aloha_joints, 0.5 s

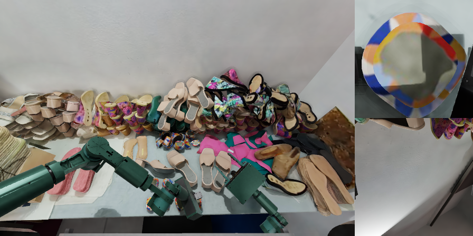R joints -124 93 97 -83 142 62 12, 337 -218 184, 72 67 18, -60 74 -31, 80. L joints 28 106 34 -72 -53 40 -59, 195 -90 25, 0 -37 -93, -93 -34 14, 79. Torso joints 19. Base. Camera 60 -1 836, 64 0 -77, 0 -100 0
[0.495, 1.853, 0.602, -1.255, -0.924, 0.699, -1.038, 0.98, -2.170, 1.615, 1.690, -1.442, 2.476, 1.088, 0.209, 1.00, 0.019, 0.000, 0.000, 0.000]

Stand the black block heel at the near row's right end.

[0.457, 1.833, 0.571, -1.345, -0.915, 0.751, -1.070, 0.98, -2.170, 1.615, 1.690, -1.442, 2.476, 1.088, 0.209, 1.00, 0.019, 0.000, 0.000, 0.000]
